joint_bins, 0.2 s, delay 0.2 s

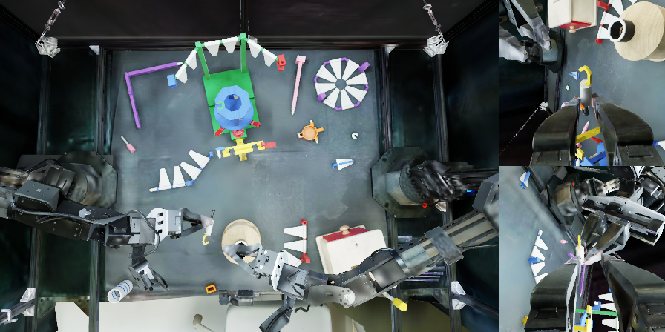R joints 32 2 16 -83 44 27, -135 32 287, 23 92 -31, 38 21 90, 21. L joints -20 -25 42 38 19 33, -83 84 247, -10 -84 -53, -18 54 -82, 11. Camera -20 6 857, 9 -2 -100, -1 -100 2

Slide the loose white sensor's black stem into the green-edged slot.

128 128 128 128 128 128 82 129 127 127 122 129 134 0
